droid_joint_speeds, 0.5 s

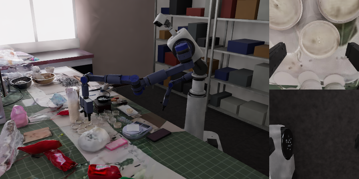R joints -95 78 100 -103 20 46 -8, 270 -432 -267, 24 -2 -97, -1 -100 2, 82. L joints -19 70 -34 -33 -57 87 -48, 768 541 57, -1 -1 -100, 65 -76 0, 67. Base. Head 26 61. Camera 178 2027 839, 16 -93 -34, -99 -17 0

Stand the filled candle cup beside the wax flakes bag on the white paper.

[0.00, 0.00, 0.00, 0.00, 0.00, 0.00, 0.00, 0.01, 0.00, 0.03, 0.01, 0.05, 0.00, -0.04, 0.01, 0.19, 0.000, 0.000, 0.000, 0.00, 0.00]
